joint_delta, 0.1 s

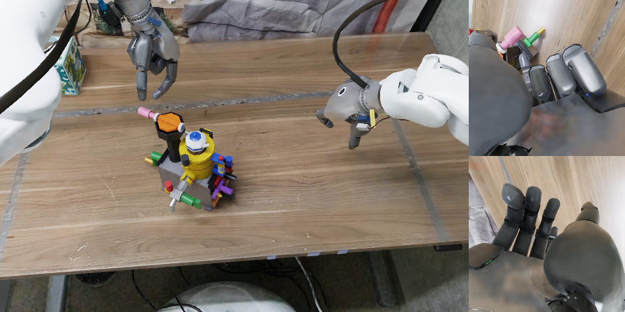R joints -34 -77 -21 -122 -31 18 55, 504 -275 208, -13 5 -99, 90 43 -10, 58, tips -67 129 239, -68 201 237, -92 134 186, -105 129 163, -107 127 139. L joints -41 8 120 -19 -37 -40 -76, 574 131 276, -50 49 -71, 65 -33 -69, 39, tips -74 136 220, -73 187 220, -36 153 135, -15 153 131, 1 157 123. Camera 23 -17 876, 55 -3 -84, -5 -100 0

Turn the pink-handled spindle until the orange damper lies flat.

R500500500500500500500503t500500500i500500500r500500500 L498498501500500498501502t500500500i500500500m500500500l500500500
